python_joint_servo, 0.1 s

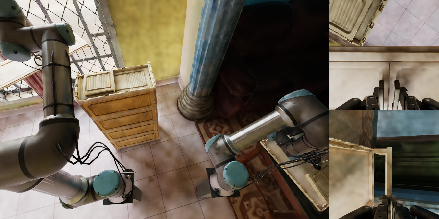R joints 17 -38 109 -173 -166 -194, 45 -886 625, -91 -33 -24, -22 -10 97, 9. L joints 102 -86 71 -102 -75 -27, 561 623 1114, 36 34 -87, -68 73 1, 37. Camera -124 43 1628, 54 -3 -84, -6 -100 0
right.servo_j([0.297, -0.659, 1.900, -3.025, -2.894, -3.377])
right.gripper.move(0.009)
left.servo_j([1.772, -1.497, 1.243, -1.772, -1.307, -0.478])
left.gripper.move(0.037)

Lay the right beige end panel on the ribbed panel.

right.servo_j([0.299, -0.682, 1.909, -3.012, -2.892, -3.377])
right.gripper.move(0.000)
left.gripper.move(0.000)
